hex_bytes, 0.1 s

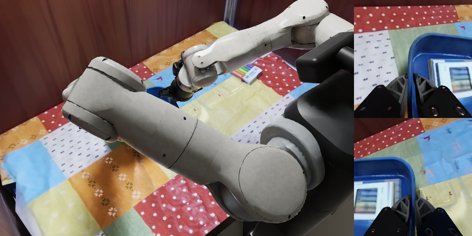R -15 835 744, -34 89 29, 89 21 40, 4. L -224 833 652, 1 90 45, 90 -20 39, 6. Camera 933, 0 78 63, 100 0 0

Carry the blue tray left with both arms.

800800800800800800FFF800800800800800800FFF
